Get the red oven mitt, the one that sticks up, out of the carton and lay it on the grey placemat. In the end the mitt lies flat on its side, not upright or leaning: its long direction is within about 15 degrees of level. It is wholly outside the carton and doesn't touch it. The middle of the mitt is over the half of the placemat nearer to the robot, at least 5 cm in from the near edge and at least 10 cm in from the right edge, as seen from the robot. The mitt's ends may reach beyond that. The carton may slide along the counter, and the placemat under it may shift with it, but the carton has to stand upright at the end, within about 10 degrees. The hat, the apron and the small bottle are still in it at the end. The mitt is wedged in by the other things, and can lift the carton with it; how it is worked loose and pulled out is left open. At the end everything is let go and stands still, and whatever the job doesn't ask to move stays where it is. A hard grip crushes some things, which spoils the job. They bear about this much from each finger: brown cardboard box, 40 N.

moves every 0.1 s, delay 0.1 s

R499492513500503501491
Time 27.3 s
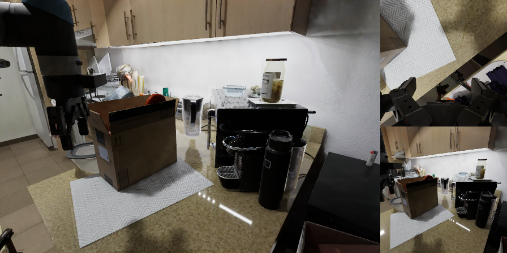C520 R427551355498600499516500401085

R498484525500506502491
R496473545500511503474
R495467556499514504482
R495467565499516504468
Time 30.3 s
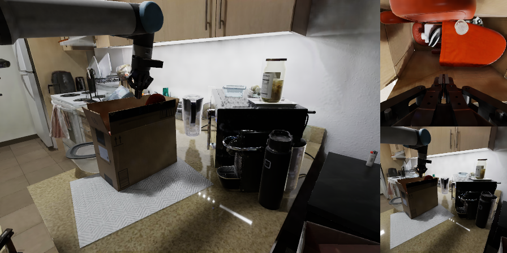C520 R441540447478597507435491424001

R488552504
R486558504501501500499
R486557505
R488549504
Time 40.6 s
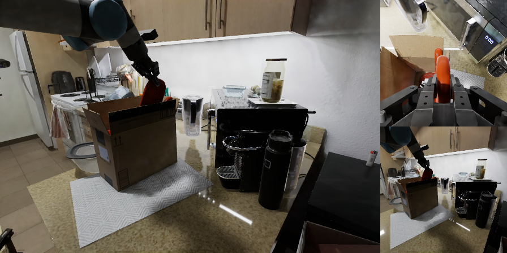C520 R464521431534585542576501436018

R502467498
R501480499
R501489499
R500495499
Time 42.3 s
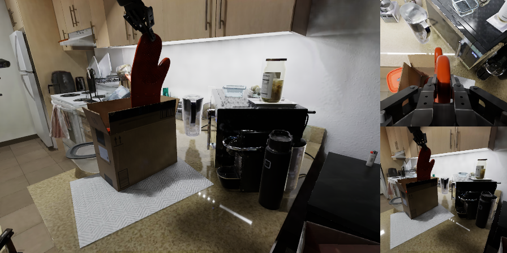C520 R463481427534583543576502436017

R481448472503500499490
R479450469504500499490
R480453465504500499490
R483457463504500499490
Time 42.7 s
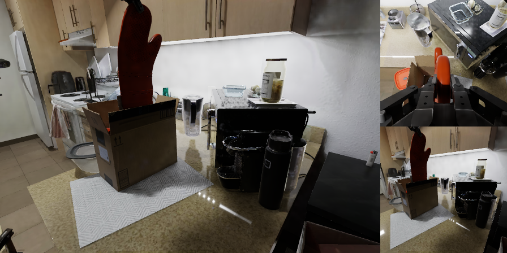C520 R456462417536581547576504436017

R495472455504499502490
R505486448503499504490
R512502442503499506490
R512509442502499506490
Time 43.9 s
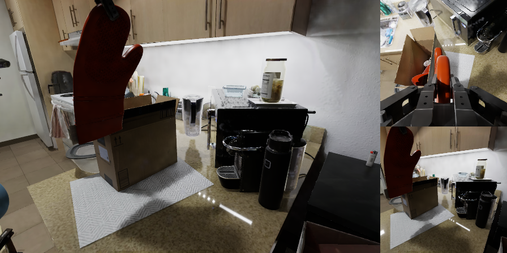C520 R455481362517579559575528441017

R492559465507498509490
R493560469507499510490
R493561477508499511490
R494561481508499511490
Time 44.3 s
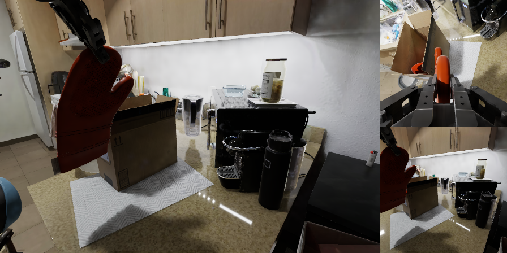C520 R452502350507575566572541445017

R493563488510499512490
R494564492510499513490
R494566499511499515490
R495566503512499515490
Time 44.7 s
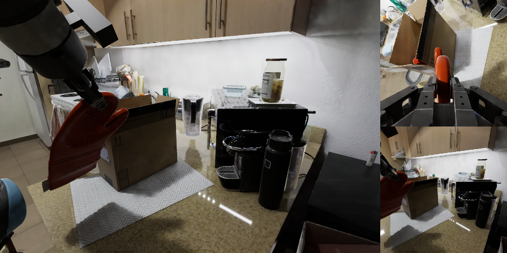C520 R450525345496567574566558452017

R494567509513500516490
R495568512513500516490
R495568515513500516490
R495568515513499516490
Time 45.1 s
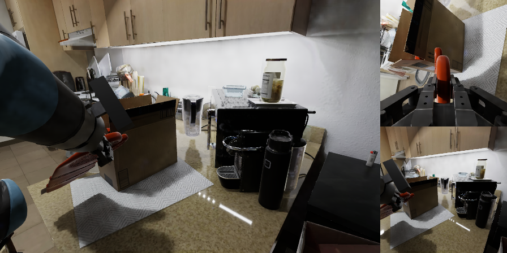C520 R448549348484553583553576462017

R496565514512499515490
R497561512511499514490
R498554510509500511490
R499550508508500509490
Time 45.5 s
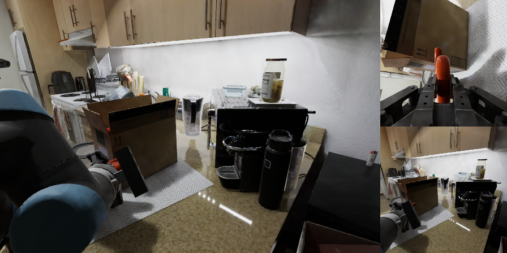C520 R447572352475536590538589475017

R501544505505499507490
R502540503504499506490
R503537502503499505490
R503537503503500504490
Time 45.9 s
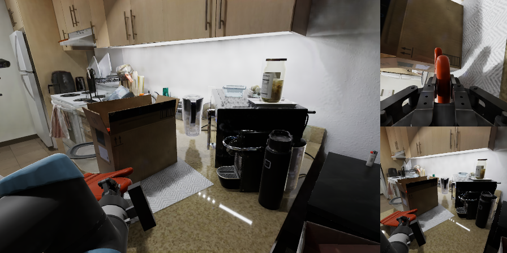C520 R448588353472529592531593480017

R502533503503500504490
R501528502502500503490
R500519502502500503490
R499513502
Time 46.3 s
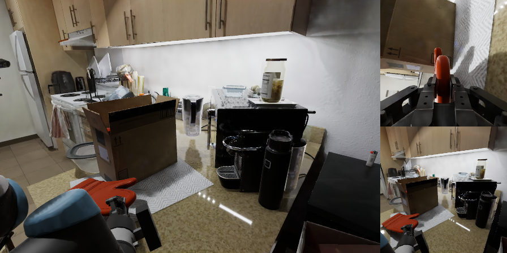C520 R450599354471525593528595483018

R498507502
R497504502
R497502502
R497501502
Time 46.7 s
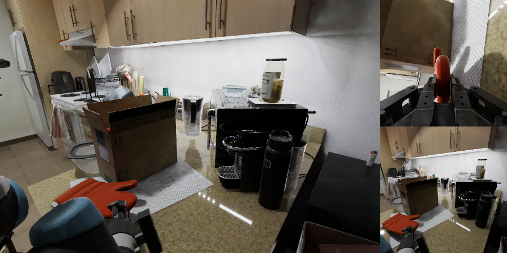C520 R450601354471524593527595484017

R498501501
R498501501
R498501501
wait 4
R500502501496500499514
R500505501492500498511
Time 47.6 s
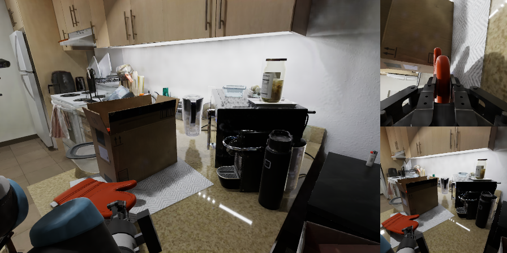C520 R450601354471524593527595483017

R500509501488500496524
R500511501487500495516
R500513502486500495521
R499514503486500496511
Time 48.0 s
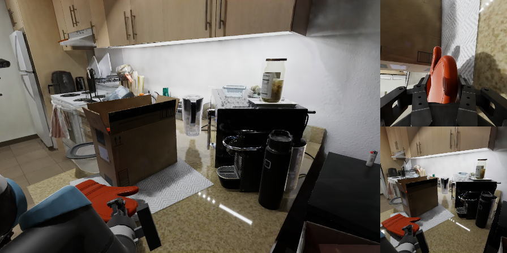C520 R449605355473538588531590470041

R499513503489500497513
R499510502492500498500
R503505492496500499508
R506502483498500499506
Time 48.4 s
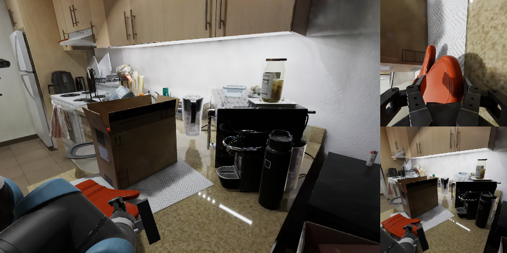C520 R449609355474550582534585459055

R509498473500501499505
R510496470
R511483469
R511471471
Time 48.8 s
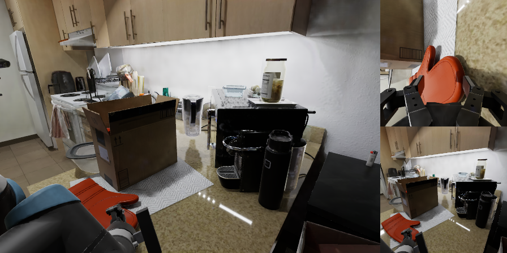C520 R452609346474551582534584458060

R509453476
R507444480
R506437484
R506438486
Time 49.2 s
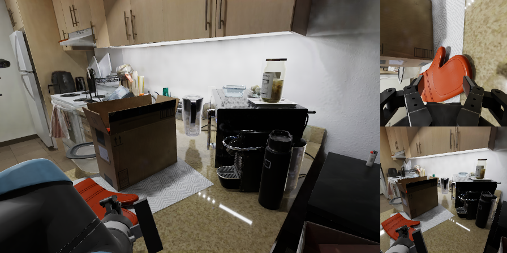C520 R454592339474551582534584458060

R504460492
R502483496
hold
R501499498
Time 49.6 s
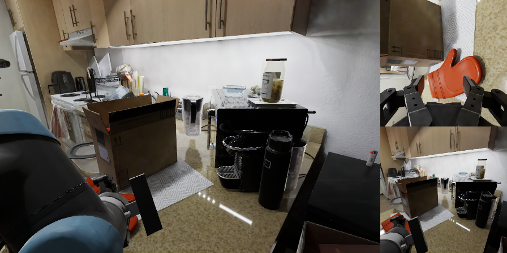C520 R455580336475551582534584458060

R501499498
R501499498
hold
hold
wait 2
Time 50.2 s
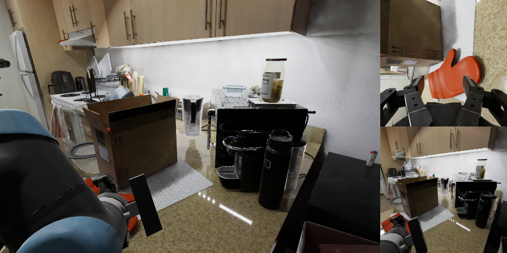C520 R455580336475551582534584458060

hold
hold
hold
hold
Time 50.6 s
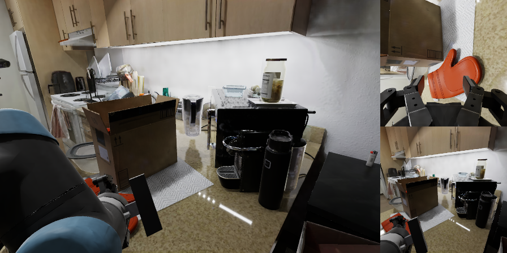C520 R455579336475551582535584458060

hold
hold
hold
hold
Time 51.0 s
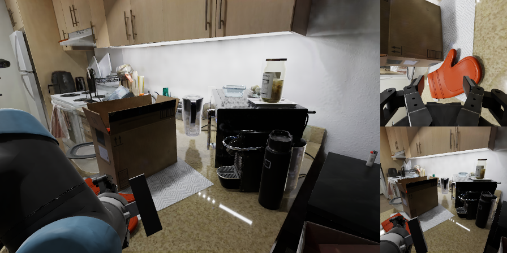C520 R455579336475551582535584458060

done
